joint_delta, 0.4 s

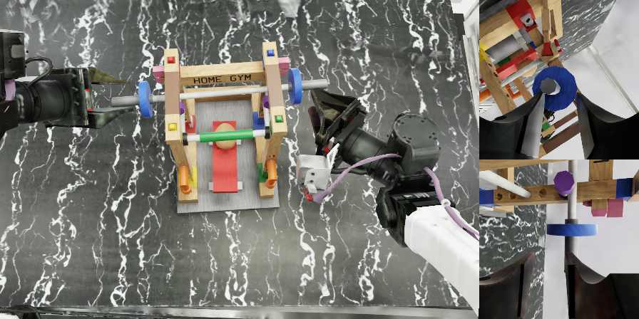R joints 10 88 34 35 -43 -90, 394 -149 169, 58 79 -22, 31 4 95, 34. L joints -4 88 68 -34 27 -100, 380 169 203, 49 -49 -72, 85 9 52, 33. Camera 61 -27 803, 34 0 -94, 4 -100 2

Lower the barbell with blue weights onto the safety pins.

R505512524521515506501 L498513486513479496501
